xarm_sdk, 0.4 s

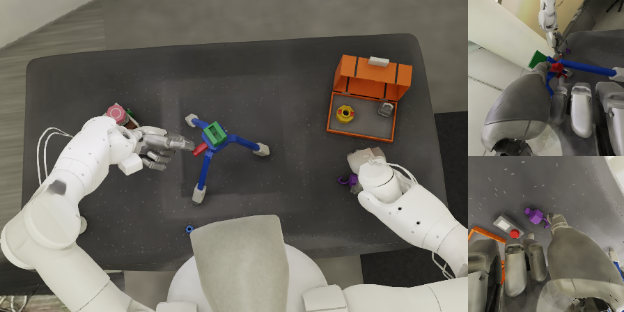R 350 -334 62, -17 -12 -98, -97 21 15, 51, tips -53 -67 198, -50 -126 197, -23 -77 97, -4 -81 91, 15 -88 82. L 437 98 203, -39 -92 -4, 20 -4 -98, 36, tips -45 76 198, -44 121 198, -21 75 100, -1 76 94, 18 83 84. Camera 75 26 1538, 24 -2 -97, -10 -100 0
right.set_servo_cartesian([350.3, -333.5, 62.1, 171.5, -9.0, -100.7])
right.set_gripper_position(457)
right.move_thumb(-53.0, -66.9, 198.4)
right.move_index(-49.5, -126.4, 197.3)
right.move_middle(-23.1, -77.5, 96.9)
right.move_ring(-3.6, -80.6, 90.8)
right.move_little(15.4, -87.6, 81.9)
left.set_servo_cartesian([437.1, 97.8, 203.1, -92.3, 11.8, 156.2])
left.set_gripper_position(307)
left.move_thumb(-45.4, 75.7, 197.9)
left.move_index(-44.4, 121.2, 197.8)
left.move_middle(-20.5, 75.3, 100.4)
left.move_ring(-1.0, 76.0, 94.3)
left.move_little(18.2, 82.8, 84.4)

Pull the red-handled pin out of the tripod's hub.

right.set_servo_cartesian([350.2, -333.5, 62.1, 171.5, -9.1, -100.6])
right.set_gripper_position(473)
right.move_thumb(-52.9, -67.2, 198.4)
right.move_index(-49.4, -126.0, 197.3)
left.set_servo_cartesian([435.2, 92.8, 203.0, -92.5, 11.8, 156.2])
left.set_gripper_position(298)
